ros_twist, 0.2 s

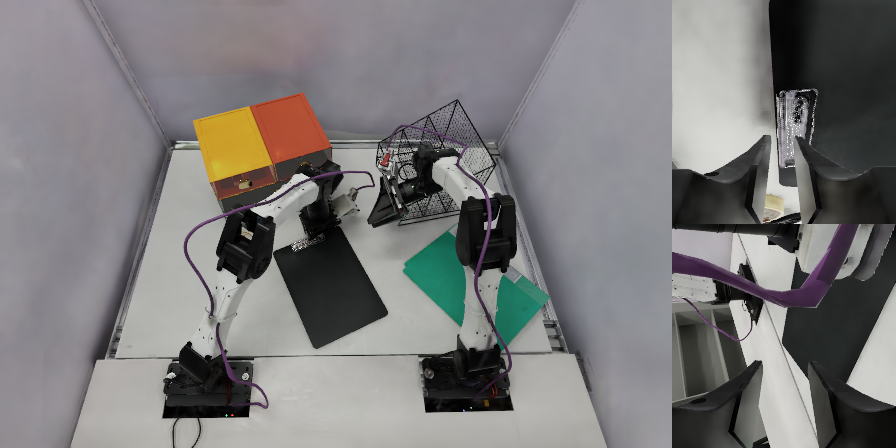R 356 -101 155, -15 90 -41, 32 -35 -88, 39. L 391 71 26, 3 -6 -100, -91 -41 -1, 18. Camera -162 9 970, 53 -1 -85, -2 -100 0

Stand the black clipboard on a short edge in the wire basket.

right_twist: {linear: {x: 0.000, y: 0.000, z: 0.000}, angular: {x: 0.00, y: 0.00, z: 0.00}}
right_gripper: {position: 0.038}
left_twist: {linear: {x: -0.004, y: 0.003, z: -0.005}, angular: {x: 0.00, y: 0.02, z: -0.01}}
left_gripper: {position: 0.017}
